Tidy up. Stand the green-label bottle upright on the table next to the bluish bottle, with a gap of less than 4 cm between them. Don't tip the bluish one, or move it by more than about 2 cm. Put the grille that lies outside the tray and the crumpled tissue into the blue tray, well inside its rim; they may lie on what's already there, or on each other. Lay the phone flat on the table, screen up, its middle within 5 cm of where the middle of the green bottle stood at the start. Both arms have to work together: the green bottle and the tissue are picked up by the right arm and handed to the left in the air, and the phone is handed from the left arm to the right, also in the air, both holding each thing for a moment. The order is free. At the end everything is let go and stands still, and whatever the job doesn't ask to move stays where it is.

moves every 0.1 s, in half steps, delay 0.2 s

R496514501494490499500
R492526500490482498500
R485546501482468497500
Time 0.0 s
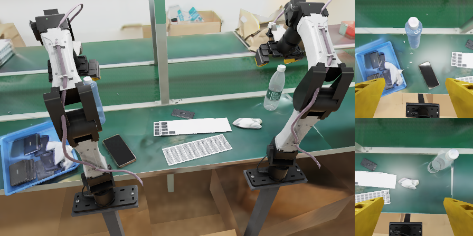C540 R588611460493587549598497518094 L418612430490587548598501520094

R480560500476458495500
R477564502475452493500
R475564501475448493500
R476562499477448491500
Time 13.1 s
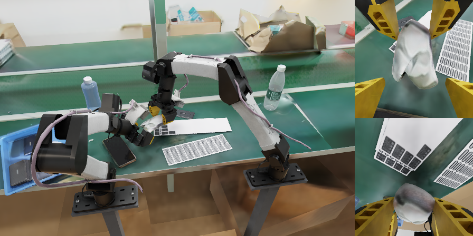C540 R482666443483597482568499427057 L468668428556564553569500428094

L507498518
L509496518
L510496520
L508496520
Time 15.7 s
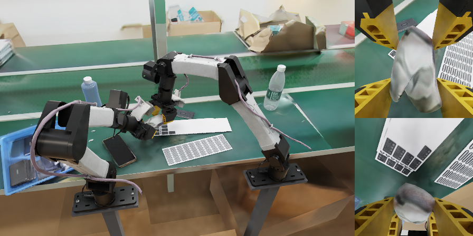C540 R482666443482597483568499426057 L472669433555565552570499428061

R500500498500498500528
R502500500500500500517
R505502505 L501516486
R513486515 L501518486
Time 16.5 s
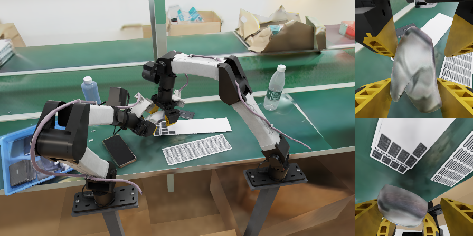C540 R483664441484597480570496428084 L473665434557562554570498428061

R572464557513480498500 L455512489497494504490
R574478537517466497500 L439502490502494500490
R579492522520456494500 L435492489504496499490
R583504514523452488500 L433490487505500497490
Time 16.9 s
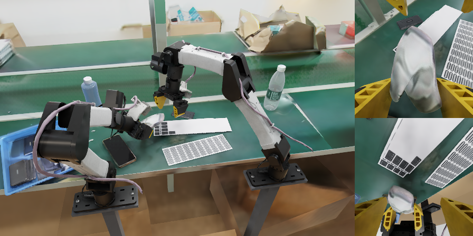C540 R492658446485597479574496432084 L466669433551566555574498433061

R582510516525452489500 L437486488507504495490
R579512522527452489500 L438480492511506496490
R579512524527450489500 L440476496513506494490
R574512529527450489492 L436470502515506495490
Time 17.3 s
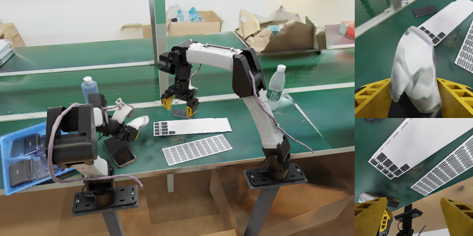C540 R501657444492598482587498450084 L453671431546568557580497440061

R572512530527450489492 L435466508517508497490
R565512533529452489491 L433464511519508498490
R561512534528452491495 L430466513518506500490
R554512537528452491500 L429468510520506500490
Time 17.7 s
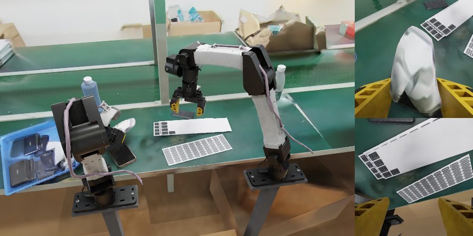C540 R510659444497599490597501475077 L441672427544569558583494445061

R552512539528450491500 L427468510520504500490
R545512541528450491500 L424468512518504501490
R543512543526452493500 L422468513518504501490
R535512548525452495500 L418470512520502502490
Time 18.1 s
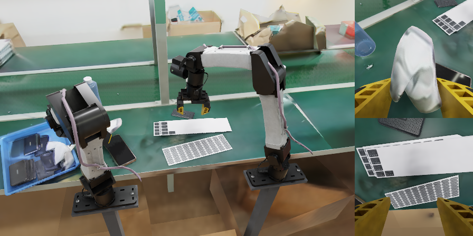C540 R515660446496600503600503505072 L426672426542568560585493448061

R531512549525452495500 L416474510520500502490
R525512552525452495500 L416474510518500503490
R521512551523452496500 L416474512518498503490
R514512554523452498500 L414474512516498503490
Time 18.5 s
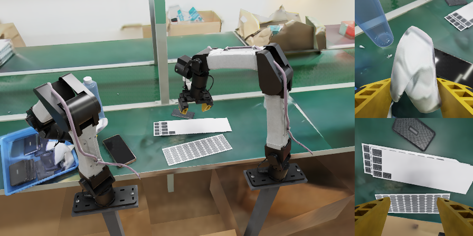C540 R517662451491599513595504531072 L412671425539567563587494452061

R510514555523452498500 L415476508516496501490
R501514555520452500500 L413476507516496501490
R495514556518452501500 L411478507514494501490
R487518558513450505500 L411478509514494503490
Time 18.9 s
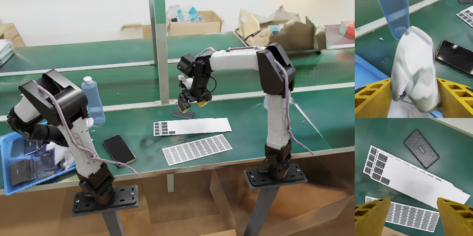C540 R515662458483596521584502555072 L399671424536567565589495456061

R478526559511450504500 L411480507514494503490
R467532565509450506500 L411480505514492501490
R458526571511450508500 L409482505514492501490
R452520576512450513500 L409482505512492500490
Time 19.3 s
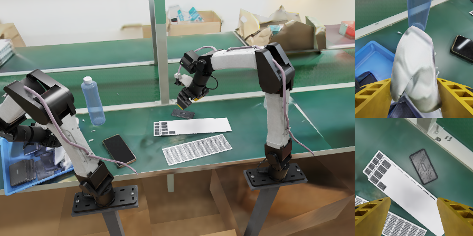C540 R512663465474593524569501572072 L386670423533567567591496459061

R450518578511450514500 L409482505512492500490
R456532569508454514500 L409482505512492500490
R461548562506458513500 L410484503512490500490
R477566544502470509500 L414492503512490500490
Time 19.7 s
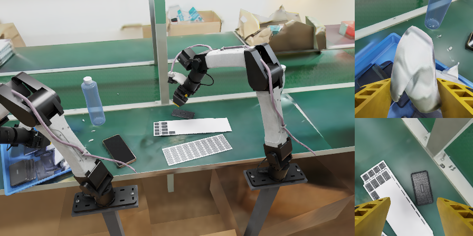C540 R503665476461590520545500589072 L370670421528567569594497465061

R488572532501482506500 L420498505512492500490
R500556522500492502500 L448498506513494498490
R509554516 L462508507511496498490
R514558513 L470514508513496498490
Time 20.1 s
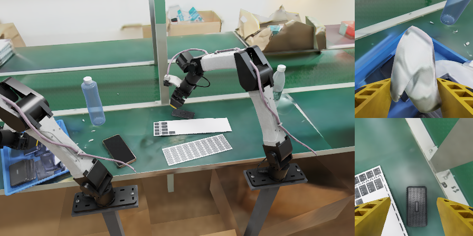C540 R498671481453587516530499595072 L358671420524567570595498469061

R518562510494504497500 L469512510513496498490
R524562505491506494500 L476514510513498498490
R524554505491506494500 L479510512512498500490
R521544508493506495500 L481508513512498502490
